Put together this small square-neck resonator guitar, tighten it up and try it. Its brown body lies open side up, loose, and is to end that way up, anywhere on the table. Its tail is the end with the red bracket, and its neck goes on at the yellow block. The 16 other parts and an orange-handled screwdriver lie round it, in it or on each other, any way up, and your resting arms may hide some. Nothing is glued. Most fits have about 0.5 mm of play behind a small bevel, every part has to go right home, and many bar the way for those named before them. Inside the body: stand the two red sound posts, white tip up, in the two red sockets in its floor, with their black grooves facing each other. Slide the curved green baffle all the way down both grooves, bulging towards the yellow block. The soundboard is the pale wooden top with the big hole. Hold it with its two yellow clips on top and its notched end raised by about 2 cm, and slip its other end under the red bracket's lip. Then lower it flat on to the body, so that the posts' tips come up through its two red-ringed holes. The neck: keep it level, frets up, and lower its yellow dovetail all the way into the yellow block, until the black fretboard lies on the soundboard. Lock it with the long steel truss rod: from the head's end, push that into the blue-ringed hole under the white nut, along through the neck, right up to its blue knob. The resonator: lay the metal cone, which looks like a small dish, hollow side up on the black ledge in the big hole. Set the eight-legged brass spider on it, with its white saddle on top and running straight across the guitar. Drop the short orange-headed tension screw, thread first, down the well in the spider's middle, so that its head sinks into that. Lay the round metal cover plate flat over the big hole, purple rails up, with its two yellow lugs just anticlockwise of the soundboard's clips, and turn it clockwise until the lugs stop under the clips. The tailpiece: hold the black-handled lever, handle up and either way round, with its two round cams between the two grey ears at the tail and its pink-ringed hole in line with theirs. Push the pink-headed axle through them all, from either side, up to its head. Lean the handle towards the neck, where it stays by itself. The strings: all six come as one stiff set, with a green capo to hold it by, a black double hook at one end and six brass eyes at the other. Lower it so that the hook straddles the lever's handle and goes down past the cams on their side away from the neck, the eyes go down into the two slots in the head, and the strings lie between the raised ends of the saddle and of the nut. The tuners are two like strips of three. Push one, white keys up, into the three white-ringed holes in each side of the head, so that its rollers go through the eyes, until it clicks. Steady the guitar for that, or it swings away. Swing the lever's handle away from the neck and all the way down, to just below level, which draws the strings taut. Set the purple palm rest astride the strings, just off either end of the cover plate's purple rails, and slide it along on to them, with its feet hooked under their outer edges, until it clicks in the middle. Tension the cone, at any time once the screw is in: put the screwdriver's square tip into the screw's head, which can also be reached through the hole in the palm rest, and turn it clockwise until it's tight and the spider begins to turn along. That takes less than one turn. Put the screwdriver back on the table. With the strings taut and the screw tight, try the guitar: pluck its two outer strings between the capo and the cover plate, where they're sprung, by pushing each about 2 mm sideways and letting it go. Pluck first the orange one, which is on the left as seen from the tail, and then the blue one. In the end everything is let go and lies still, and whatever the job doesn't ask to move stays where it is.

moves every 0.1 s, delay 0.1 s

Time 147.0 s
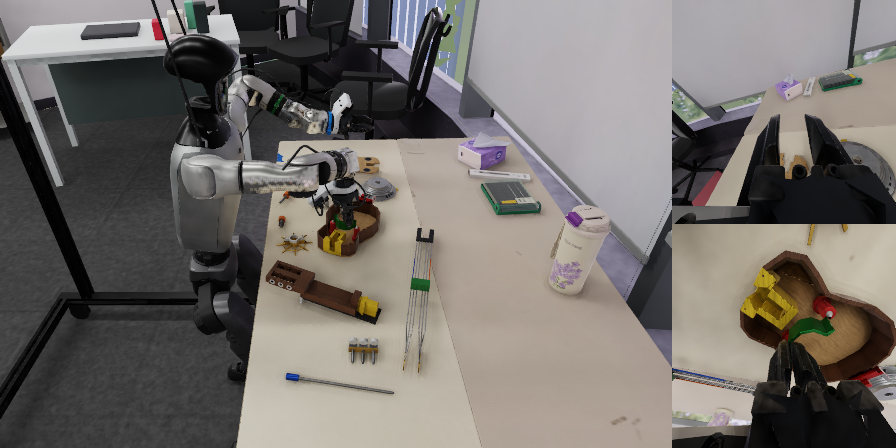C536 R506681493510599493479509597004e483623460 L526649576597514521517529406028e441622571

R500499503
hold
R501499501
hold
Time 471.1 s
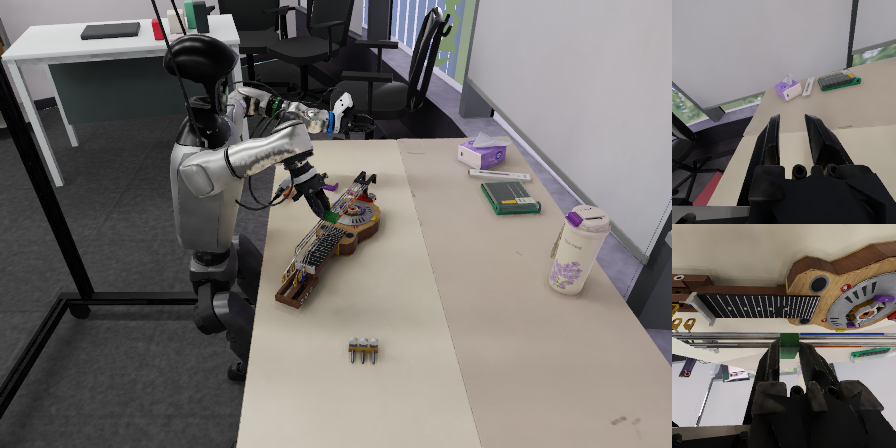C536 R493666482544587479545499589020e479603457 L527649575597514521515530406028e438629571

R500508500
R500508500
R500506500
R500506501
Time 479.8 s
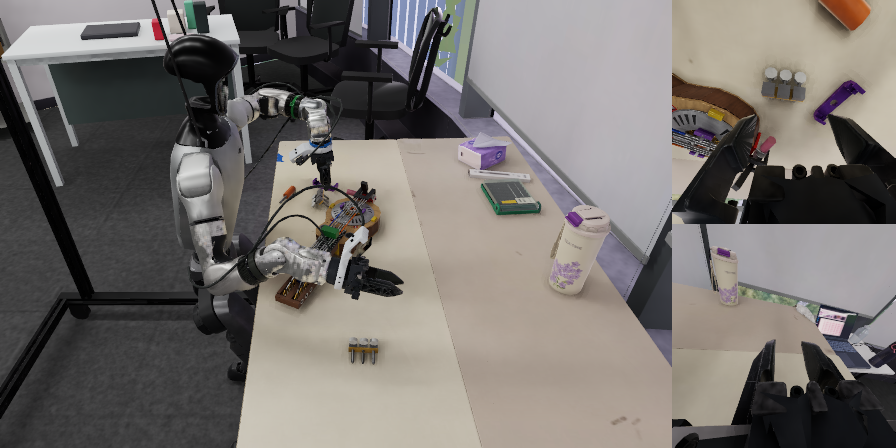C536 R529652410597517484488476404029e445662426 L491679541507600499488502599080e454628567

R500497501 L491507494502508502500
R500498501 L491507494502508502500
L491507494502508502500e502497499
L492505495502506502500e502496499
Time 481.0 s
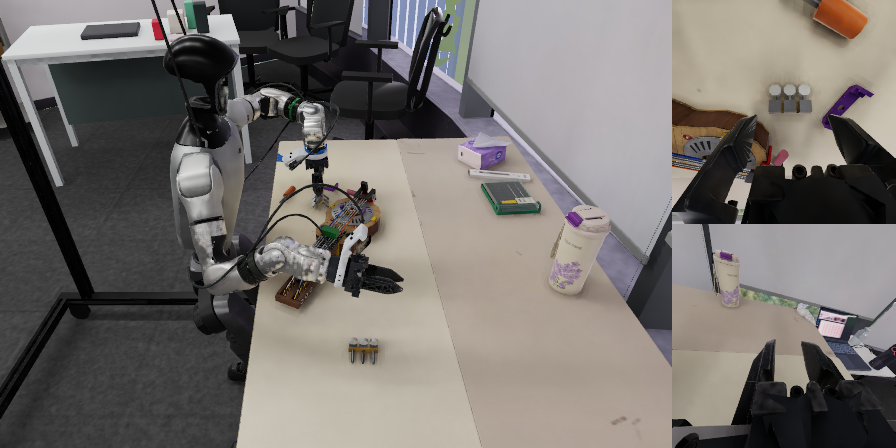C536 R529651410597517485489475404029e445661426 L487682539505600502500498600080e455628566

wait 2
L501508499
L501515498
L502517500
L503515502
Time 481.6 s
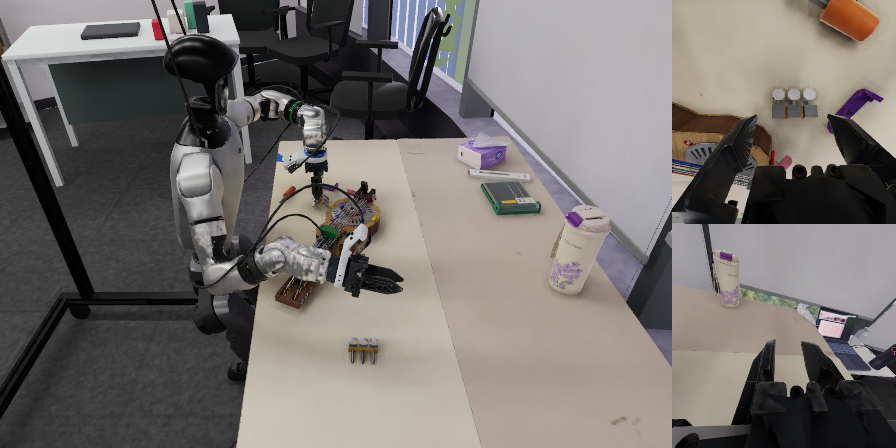C536 R529651410597516485489475404029e445661426 L487685538504600501501499600080e455630566

L503512502
L503511502
L502510502
L501507501
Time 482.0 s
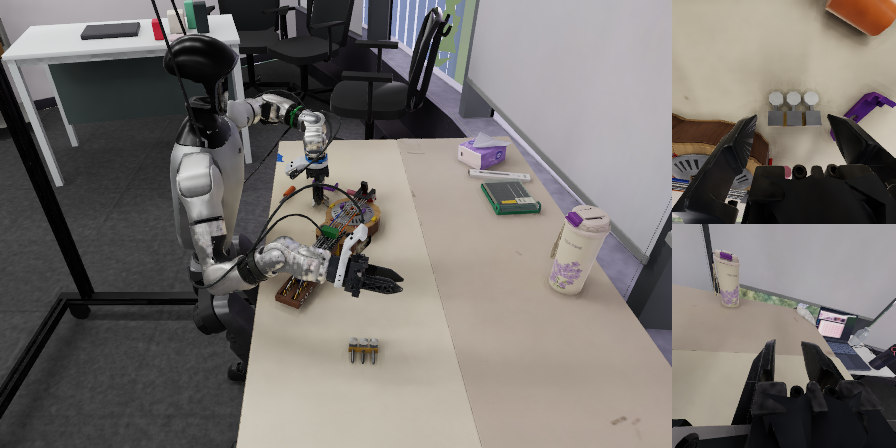C536 R529651410597516485489475404029e445661426 L488689538504600501500499600080e455632565

L501507501
L502507501
L502509501
L501507502
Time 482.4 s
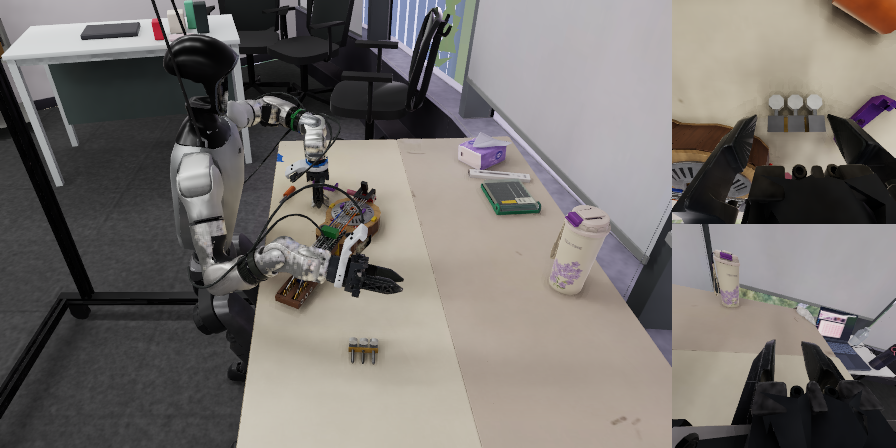C536 R529651410597516485489475404029e445661426 L488691538504600501500499600080e455634565

L500504501
L500502501
hold
hold
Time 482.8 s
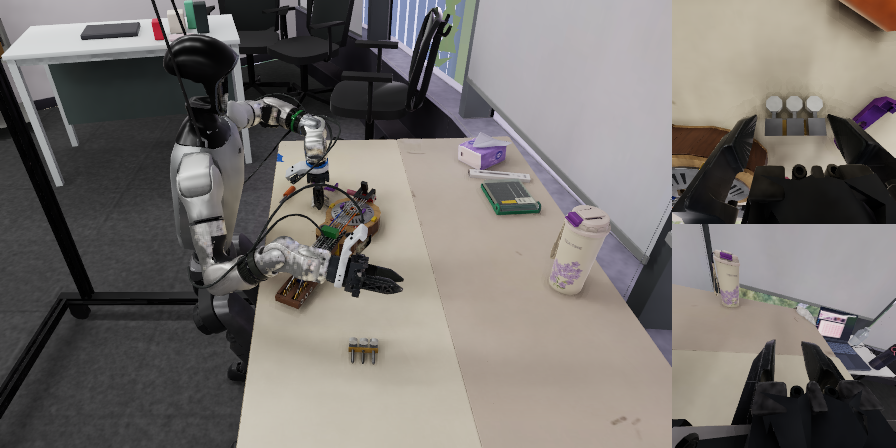C536 R529651410597517485489475404029e445661426 L488692538505600501500499600080e455634565

L500501501500500500463
L501501500500500500463
L501500500500500500476
L501500500500500500486
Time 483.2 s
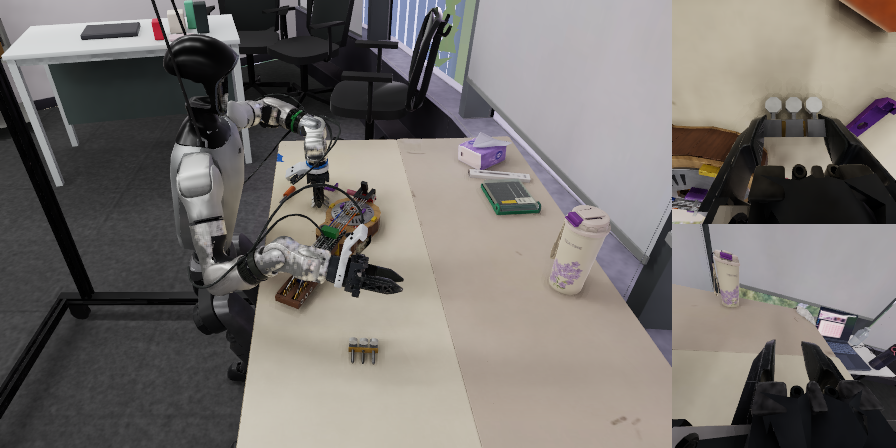C536 R529651410597517485489475404029e444661425 L488692538504600501500499600058e455634565

L500500500500500500486
L500500500500500500486
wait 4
R494489491493500496492 L498489496497500501490
R487478482486499492492 L495477492494499501490
R485468480481497489495 L490471483487498503490
R486463484479496488500 L487472475482498504490
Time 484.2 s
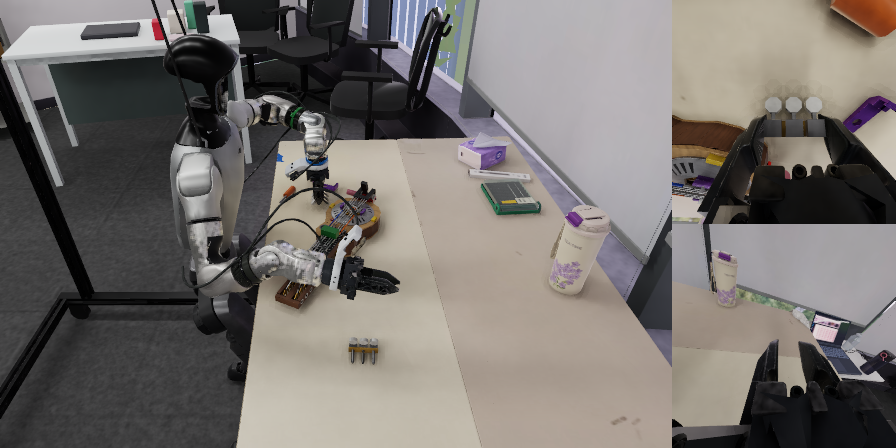C536 R526647406598509485489464407022e441660423 L486687537503600496498504600058e454632566

R487465492480495489500 L487475470479497504490
R488466497480494490500 L488475468478497504490
R490468504480492491500 L490476468477496505490
R491469508479491492500 L492476468477496505490
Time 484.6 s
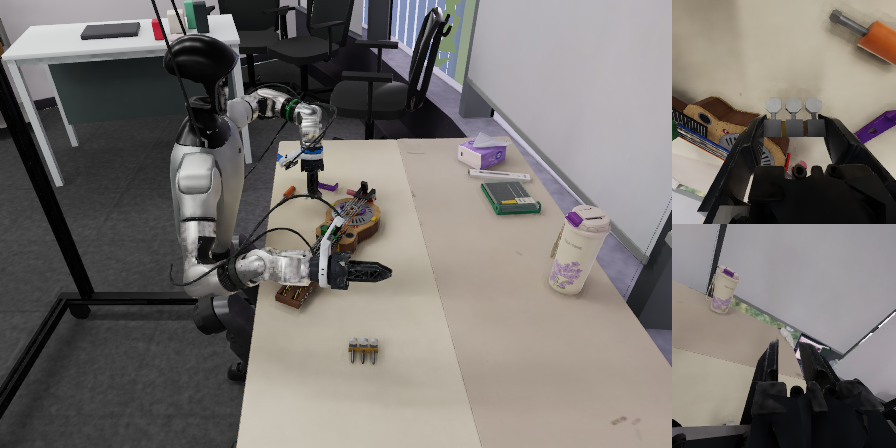C536 R522636405600495492491445417022e436658420 L483680527499596473494527596058e452629567

R492473514480490493500 L496477469477496504490
R492476517481490493500 L499477470477496504490
R493479521481489494500 L503478471477496503490
R493482523481489495500 L506478471477496503490
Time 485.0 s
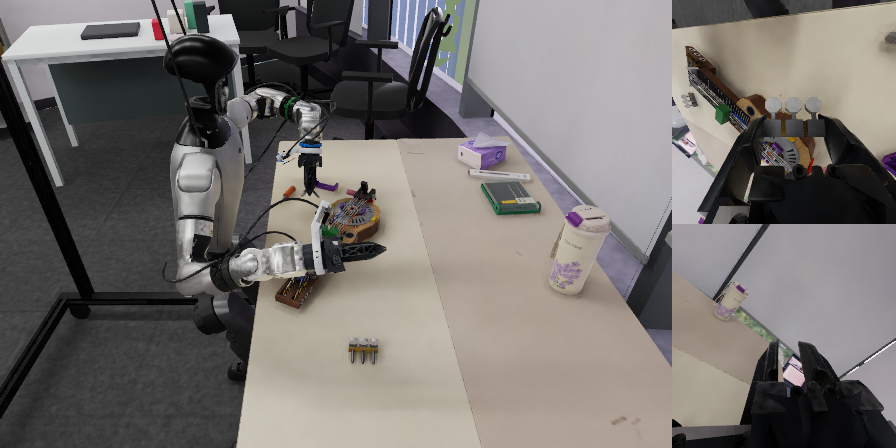C536 R519628411599487507496428431022e434655417 L482673517496586449488551585058e452629568

R493485525481488495500 L509479473477496503490
R493488527482488496500 L511479473476496503490
R493490530482487496500 L513481475476496503490
R494493531483487497500 L515482476477496502490
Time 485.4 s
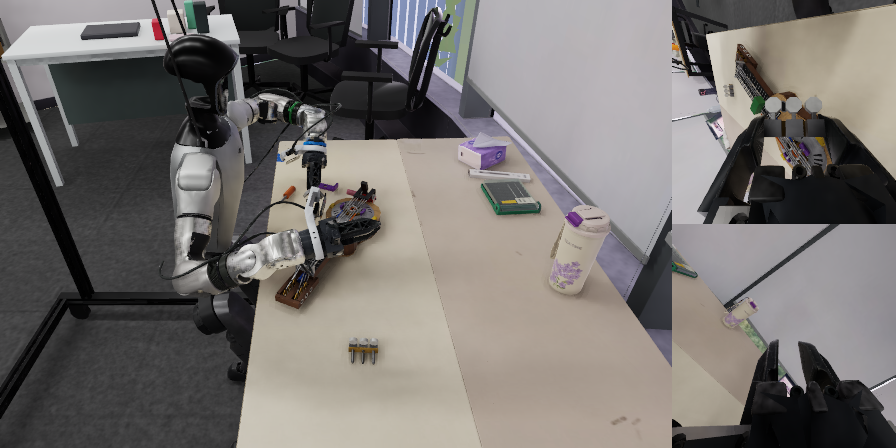C536 R517623420596485525500414448022e434653416 L485667507497569428482571569058e454633566

R493497534483486497500 L517484476477496503490
R493498535483485497500 L519485476477496503490
R492501536483485497500 L520489476477496504490
R491502535483485497500 L520491476478496504490
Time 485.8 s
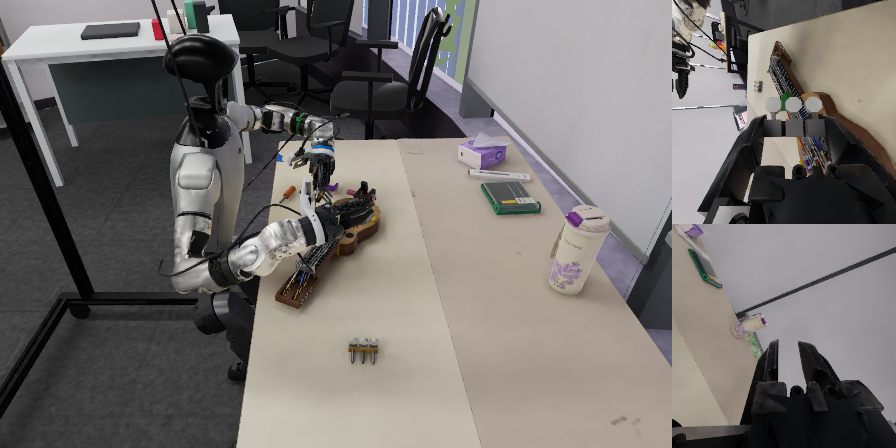C536 R515622433589489545505405468022e435650414 L491664498497547412476585546058e458641561

R490506534484485498500e502491495 L519496473479497504490
R489507535483485498500 L519498471479497505490
R489509535484485498500 L513498481487498503490
R489511533485485497500 L507497494494499501490
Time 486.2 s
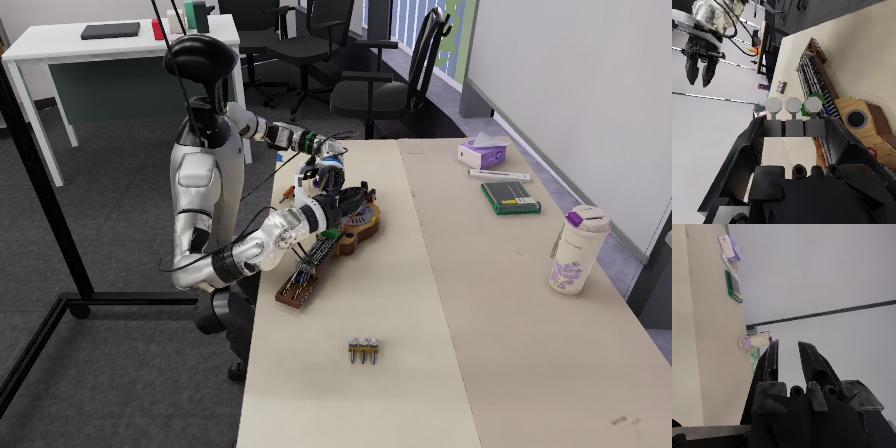C536 R511625445579498561506401489022e436647413 L497664488498526403468591525058e462648554

R487512532484484497500 L502495501
R487514531484484498500 L501494499
R487516529484485498500 L500494498
R486517528485485498500 L500494498
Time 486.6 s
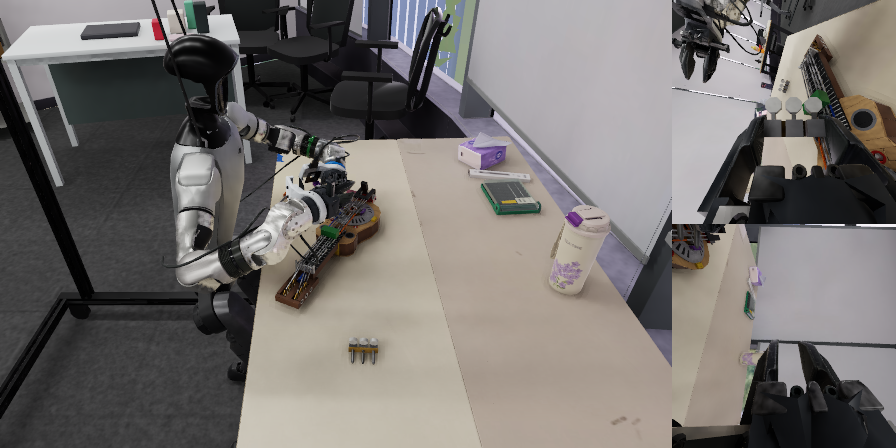C536 R506629456565509575503400509022e439645412 L498664488499526403468591525058e463649552

R485518527484485497500 L500495499
R485518526484485497500 L499496499
R486519524484486496500 L500497499
R486520523484486496500 L500498500
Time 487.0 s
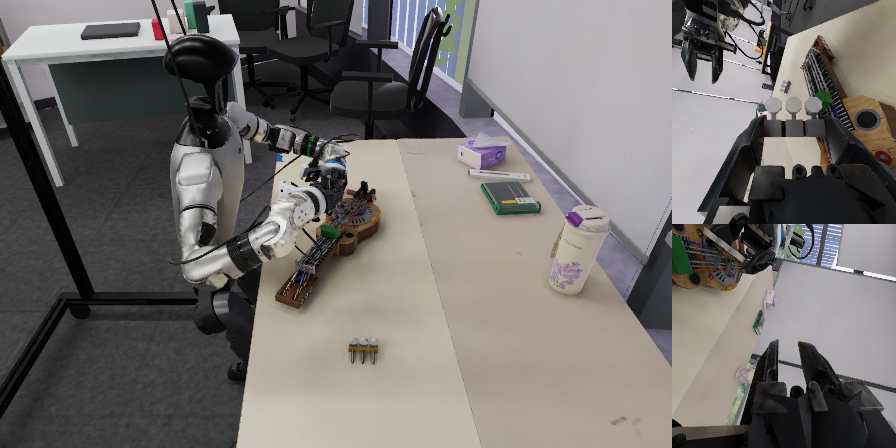C536 R501635466551522583495404529022e442643412 L497663488498525403469592524058e463648552

R486520521484486496500
R487520519484486495500
R488521517484487495500
R488521516484487494500
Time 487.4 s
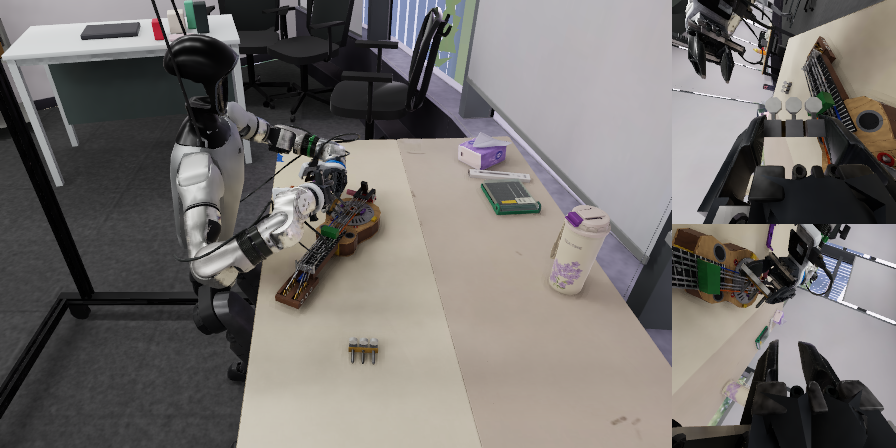C536 R496642473539536585482412545022e447642413 L497663488498524403469592524058e463648552

R489519515484487493500
R491518513485487493500
R493517512485488492500
R494517511485488492500
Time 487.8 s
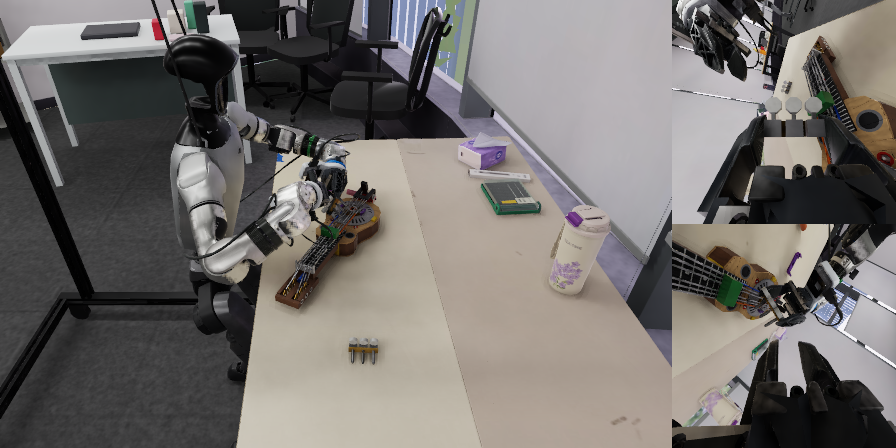C536 R492648478529549582466425557022e451641414 L497663488498524403469592524058e463648552

R496511507490492494500
R497510505490493494500
R498509505491493493500
R500507506492493493500
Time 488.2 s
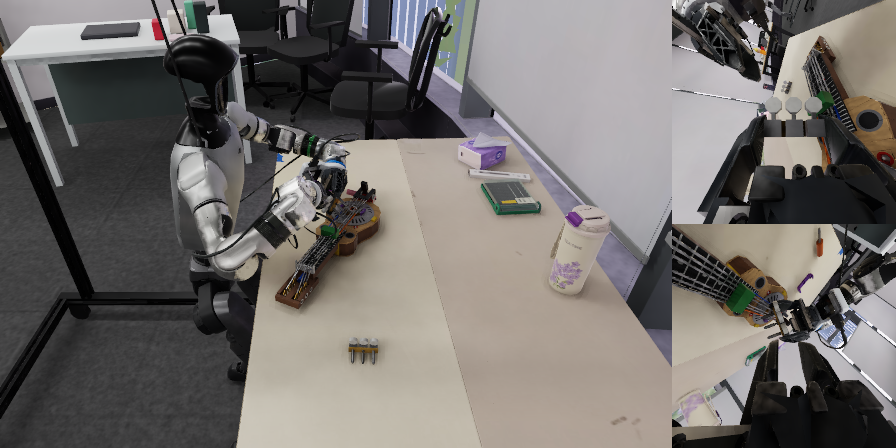C536 R491652480525558577453437562022e455640416 L497663488498524403469592524058e463648552

R501507505492494493500
R501506505491493492500
R501505505491493492500
R502506505490493491500
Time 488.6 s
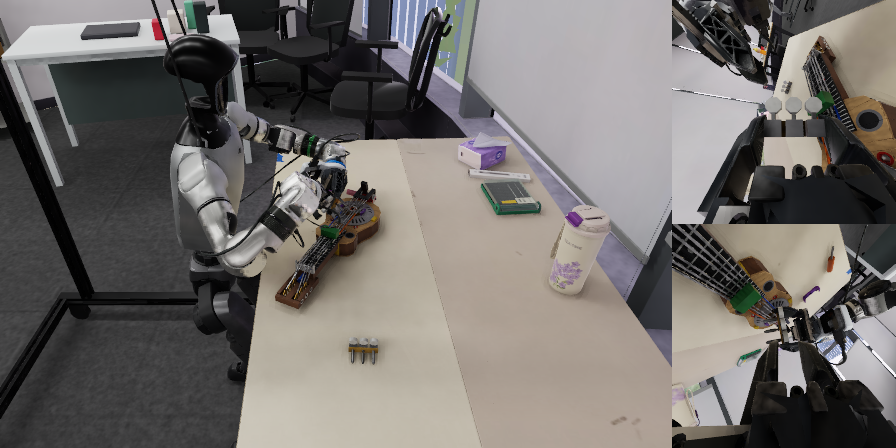C536 R490654482524564573442449564022e459640418 L497663488498524403469592524058e463648552

R502506505489492490500
R502504504492494492500
R502502502496497496500
R502500501
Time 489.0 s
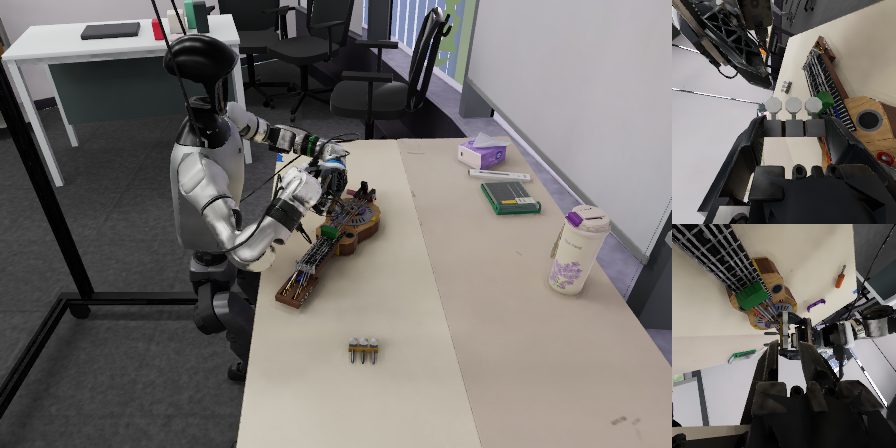C536 R491656483525569567433462564022e462639420 L498663488498524403469592524058e463648552

R502498501
R502497501
R502497501
R503497501
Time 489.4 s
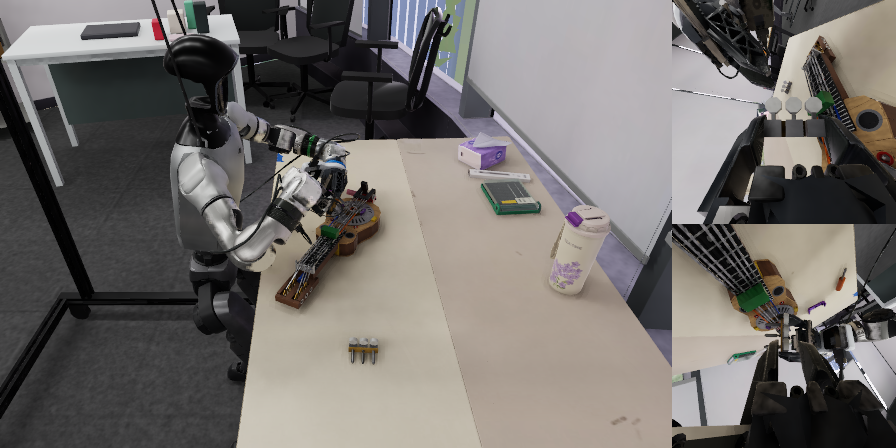C536 R490656483525570567433462564022e462639420 L498663488498524403469592524058e463648552

R502498501
R501499501
hold
hold
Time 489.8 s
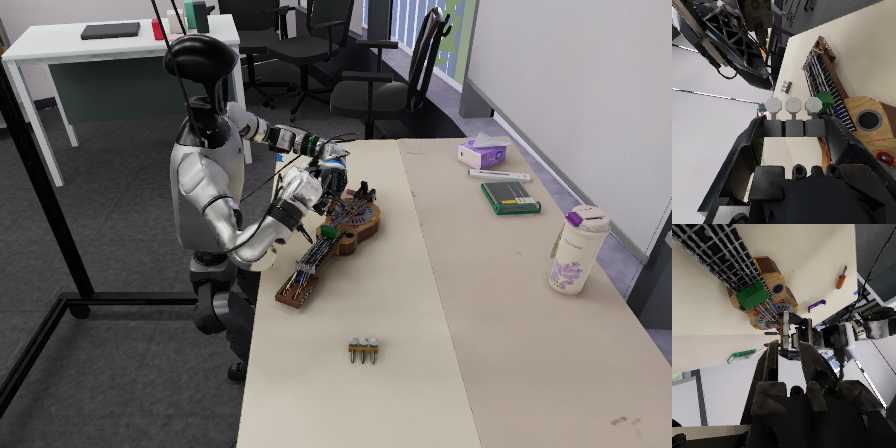C536 R491656483525569568433462564022e463640420 L498663488498524403469592524058e463648552

R503505505
R504510509
R505513511
R504513508
R502510505
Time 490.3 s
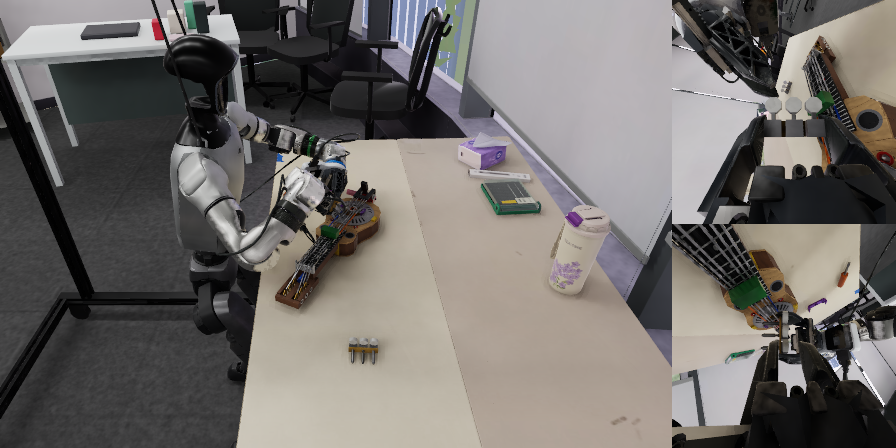C536 R493658487525568569433462563022e464642423 L498663488498524403469592524058e463648552

R502509504
R501509504
R501509505
R501509505
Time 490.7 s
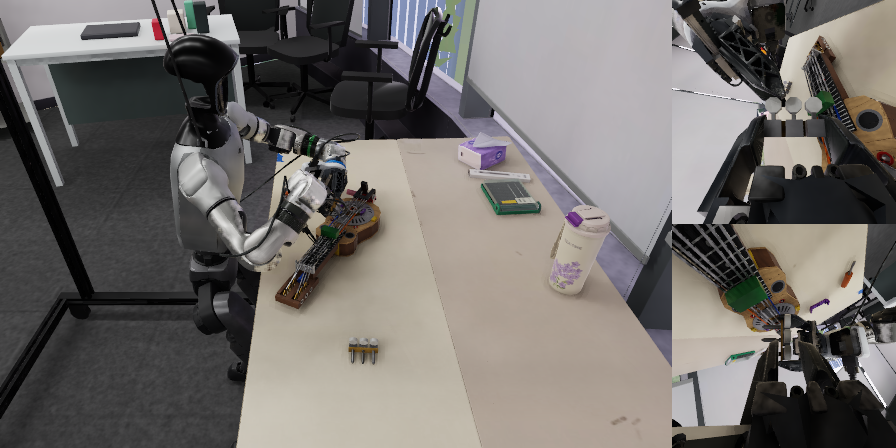C536 R493661488526569568433462564022e465644425 L498663488498524403469592524058e463648552

R501508506
R500506504
R499504502
R499503500
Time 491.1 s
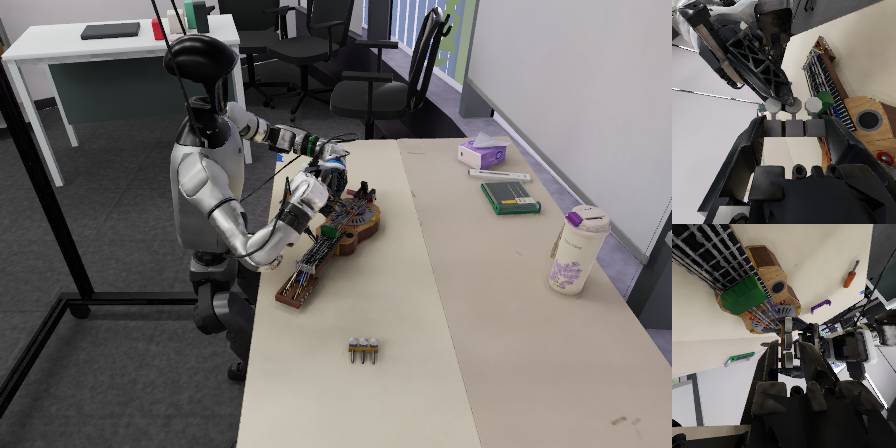C536 R494662489526569568433462564022e465645426 L498663488498524403469592524058e463648552

R499502500
R498502501
R498502501
R498502501
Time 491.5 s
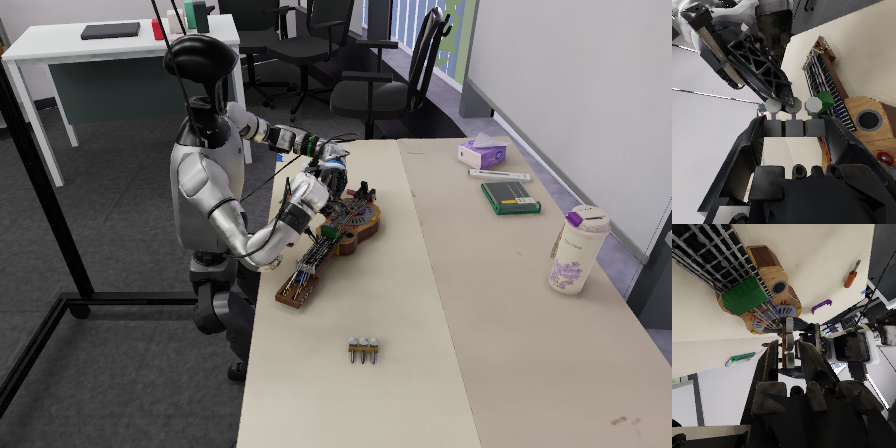C536 R494662489526569568433462564022e465645426 L498663488498524403469592524058e463648552

hold
hold
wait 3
R500500500500501500478
R500500500500501500479
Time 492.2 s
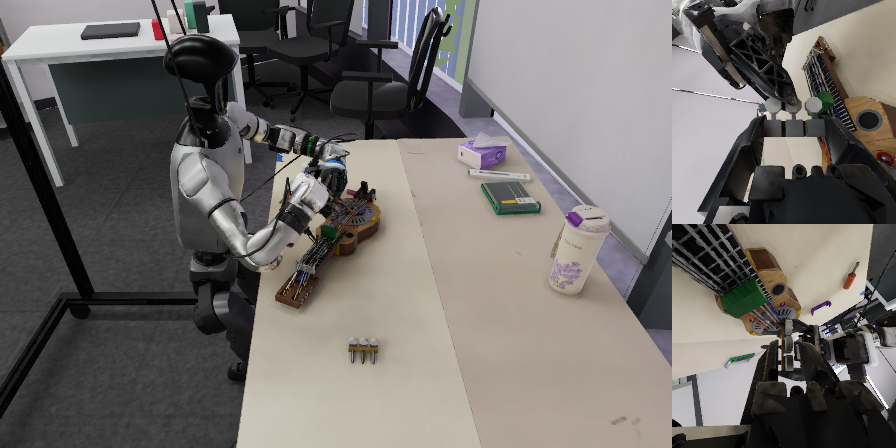C536 R494663490525569568433462564010e465645426 L498663488498524403469592524058e463648552

R500499500501501500491
R500499500501500500494
R500499500500500500494
R500499500500500500494
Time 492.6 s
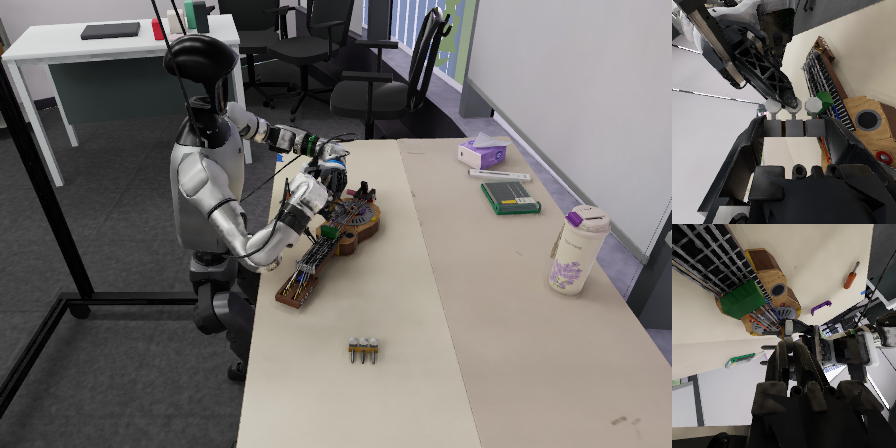C536 R494663490526569568434462564007e465646426 L497663488498525403469592524058e463648552

hold
hold
hold
hold
L500499499500500500514
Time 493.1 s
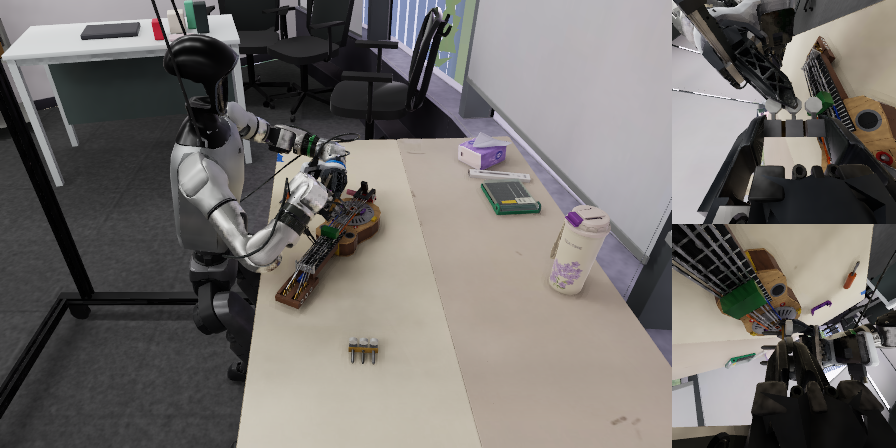C536 R494663490526569568434462564007e465646426 L497663488498525403469592524058e463648552

L500500499500500500513
L499500500500500500510
hold
hold
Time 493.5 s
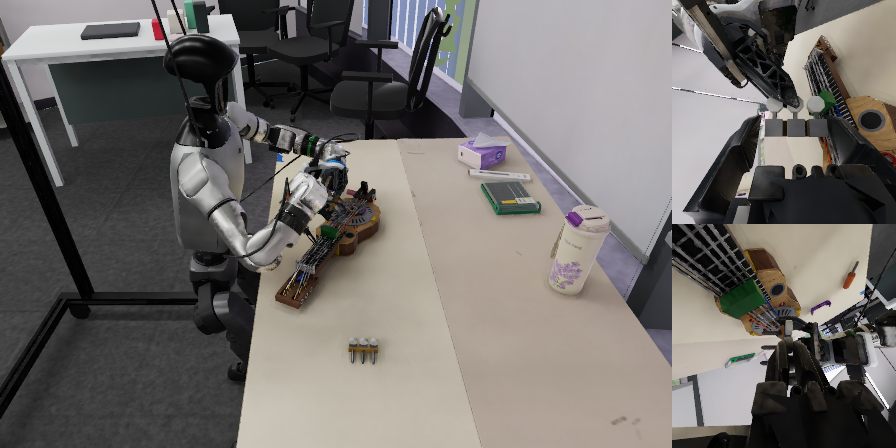C536 R494663490526569568434462564007e465645426 L498662488498524403469592523070e463648552

hold
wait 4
L500497514
L501494527
L501492534497496502500
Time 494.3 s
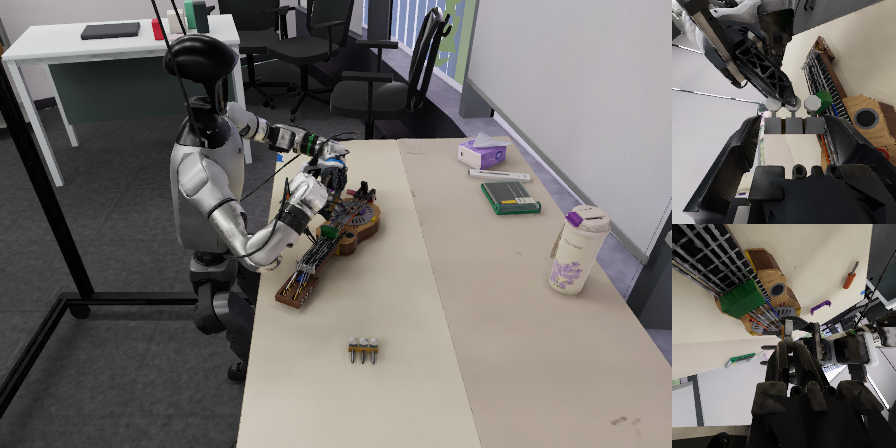C536 R494663490526569568434462564007e465645426 L498662492499525403469592524070e462647554

L500492532495493504500
R504494494503506504494 L501493529492488507500
R508489489505512509494 L503492526489485507500
R510485485507516513494 L505491524488483507500
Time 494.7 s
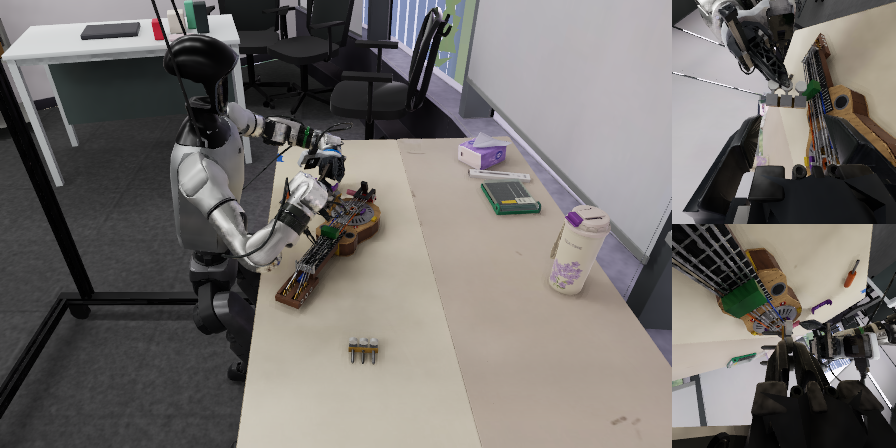C536 R495661488527569567439458567007e465644424 L497661503509519402460590514070e456645560

R510484486508517514494 L508490525489482507500
R509485486509517514494 L510488526489481507500
R509485486509517515494 L511487526489480506500
R509487485509517515494 L513486527490480506500
